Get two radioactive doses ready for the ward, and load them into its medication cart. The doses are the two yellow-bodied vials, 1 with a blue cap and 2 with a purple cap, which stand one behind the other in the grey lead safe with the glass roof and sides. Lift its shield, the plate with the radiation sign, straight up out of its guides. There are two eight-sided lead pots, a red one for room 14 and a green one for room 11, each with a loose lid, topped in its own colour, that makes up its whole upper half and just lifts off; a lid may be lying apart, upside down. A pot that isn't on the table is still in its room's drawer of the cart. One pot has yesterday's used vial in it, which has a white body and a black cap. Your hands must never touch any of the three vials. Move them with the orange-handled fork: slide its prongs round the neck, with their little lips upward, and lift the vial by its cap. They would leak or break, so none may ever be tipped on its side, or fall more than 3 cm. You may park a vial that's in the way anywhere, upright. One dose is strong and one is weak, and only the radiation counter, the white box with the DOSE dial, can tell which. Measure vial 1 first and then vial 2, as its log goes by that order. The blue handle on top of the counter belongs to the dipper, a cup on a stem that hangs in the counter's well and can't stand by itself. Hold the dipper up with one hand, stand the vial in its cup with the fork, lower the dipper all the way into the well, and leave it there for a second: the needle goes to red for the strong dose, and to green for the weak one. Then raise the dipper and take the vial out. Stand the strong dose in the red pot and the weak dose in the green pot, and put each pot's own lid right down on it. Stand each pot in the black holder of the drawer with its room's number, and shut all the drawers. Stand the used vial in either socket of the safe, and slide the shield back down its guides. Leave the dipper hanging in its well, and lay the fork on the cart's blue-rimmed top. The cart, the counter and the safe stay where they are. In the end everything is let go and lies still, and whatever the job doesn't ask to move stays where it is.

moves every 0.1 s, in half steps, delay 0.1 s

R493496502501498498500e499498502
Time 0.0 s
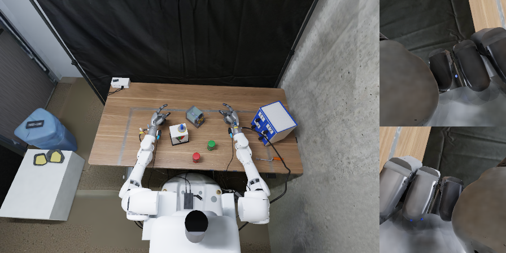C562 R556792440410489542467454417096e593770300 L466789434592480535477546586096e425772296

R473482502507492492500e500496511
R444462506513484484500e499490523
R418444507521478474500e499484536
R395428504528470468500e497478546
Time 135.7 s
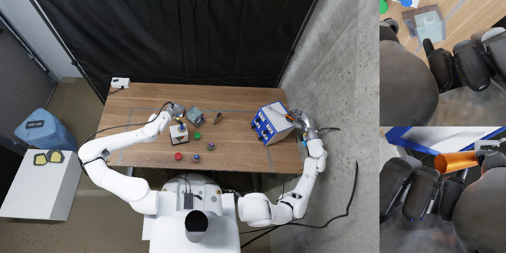C562 R654763412440560553439508421015e624752280 L489767405500600499511501599041e395707323

R497514501
R500514500
R500516500
R500516500
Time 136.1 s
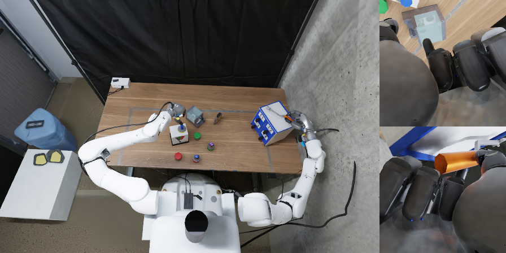C562 R654766412440560553439508421015e623753280 L489767405500600499511501599041e395707323

R497512501
R499506502
R500506500
R498506499
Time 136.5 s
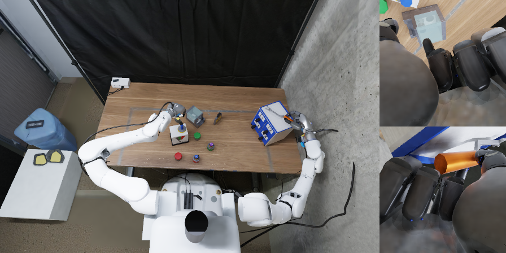C562 R654767412440559554439509421015e623753281 L489767405500600499511501599041e395707323

R498506499
R498506499
R498506499
R498506499
R499506497
R498506499499498502529
R498506499499498502529
R500506500498500499522
R500506500
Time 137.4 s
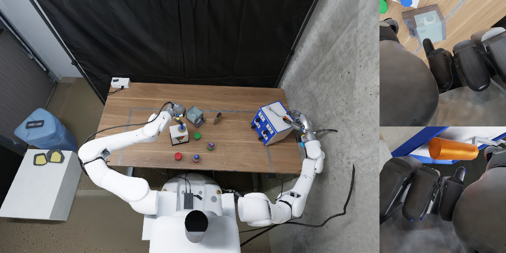C562 R653767412439559554439509421036e623753281 L489767405500600499511501599041e395707323

R500506500
R501506498
R501504498
R501504498
R501506498
R498472499
R497438501
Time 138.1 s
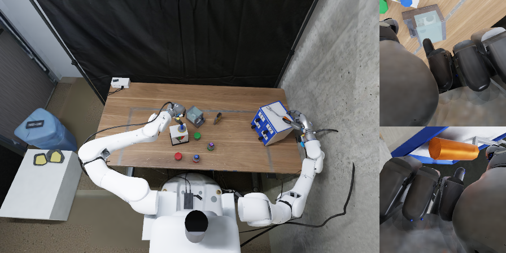C562 R653767412440559553439508421040e623753281 L489767405500600499511501599041e395707323

R475428514502490490500
R455434527505480481500
R460456525505482483500
R461466530503484482500
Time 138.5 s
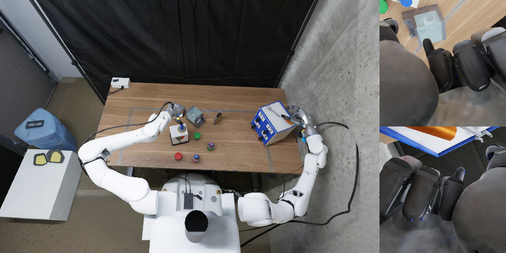C562 R647758414440564548446511417040e625750282 L489767405500600499511501599041e395707323

R449474536502480477500
R456474530505482483500
R458470531505484483500
R450474534502480477500
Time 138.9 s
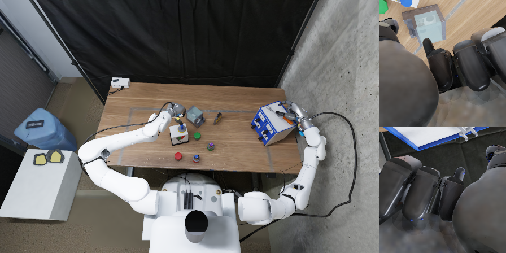C562 R638756420443571541458518411040e626746289 L489767405500600499511501599041e395707323

R457472528503482482500
R458470531505482483500
R448474535504480478500
R456474530505484483500
